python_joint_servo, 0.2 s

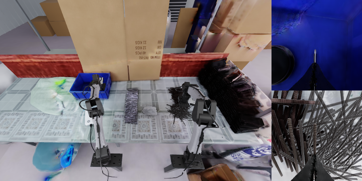R joints -7 123 100 -66 0 83, 409 -320 46, -1 0 -100, -100 0 1, 3. L joints 15 156 145 -43 6 6, 637 432 37, 59 5 -81, 11 -99 2, 3. Camera -113 57 877, 65 2 -76, 2 -100 -2
right.servo_j([-0.118, 2.151, 1.739, -1.159, -0.001, 1.441])
right.gripper.move(0.003)
left.servo_j([0.266, 2.725, 2.537, -0.753, 0.106, 0.105])
left.gripper.move(0.003)

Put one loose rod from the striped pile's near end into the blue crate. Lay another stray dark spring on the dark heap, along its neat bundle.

right.servo_j([-0.119, 2.150, 1.735, -1.159, -0.001, 1.438])
right.gripper.move(0.000)
left.servo_j([0.275, 2.740, 2.569, -0.744, 0.071, 0.087])
left.gripper.move(0.000)
